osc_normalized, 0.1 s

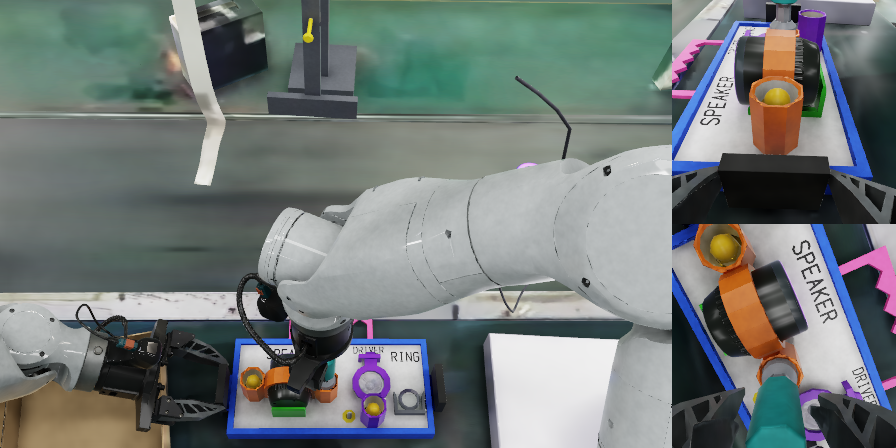R 304 13 115, 0 0 -100, 90 -43 0, 44. L 304 165 40, 0 -87 -50, -100 0 0, 56. Camera 0 11 855, 58 -1 -81, 0 -100 1

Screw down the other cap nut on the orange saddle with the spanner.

[-0.002, -0.004, 0.008, -0.001, 0.005, 0.189, -0.11, 0.000, 0.000, 0.000, 0.000, 0.000, 0.000, 0.63]
